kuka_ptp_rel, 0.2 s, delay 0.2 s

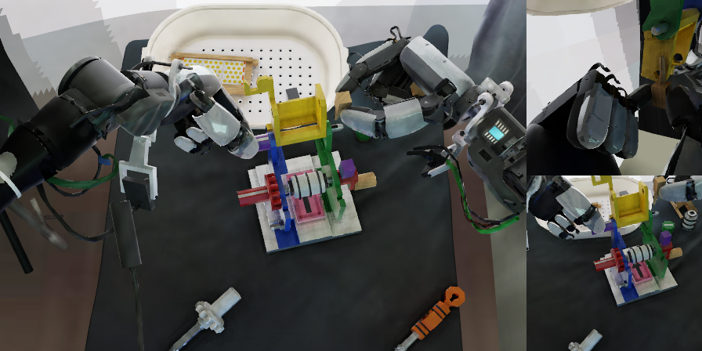R joints -32 -67 83 -12 33 20, 508 -43 190, -25 97 -1, -97 -25 1, 14, tips 16 94 78, 17 53 83, 20 76 14, 36 76 4, 53 77 -6. L joints 8 -70 78 5 47 -13, 472 77 124, 6 -97 -25, 66 22 -71, 18, tips 43 -92 60, 38 -47 63, 22 -65 6, 36 -66 -10, 51 -64 -22. Camera 148 15 843, 36 5 -93, 8 -100 -2

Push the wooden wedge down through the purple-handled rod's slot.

R: PTP_REL {A1 -0.14, A2 -0.07, A3 0.09, A4 -0.12, A5 0.14, A6 0.13}
R: GRIP(0.0)
L: GRIP(0.0)
